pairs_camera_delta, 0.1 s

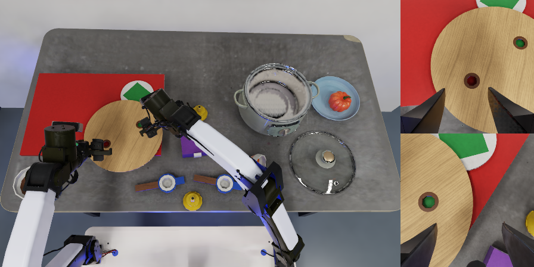R -126 -47 917, -33 -8 94, 84 -49 25, 66. L -315 28 825, 0 -25 97, 100 5 1, 43. Camera 993, 3 -38 -92

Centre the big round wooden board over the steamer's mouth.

R: position x=-9 y=+5 z=+4 rotation rx=+0.0 ry=+0.9 rz=-0.4 grip=-1 | L: position x=-2 y=+2 z=-3 rotation rx=+0.5 ry=+0.8 rz=+1.9 grip=-1
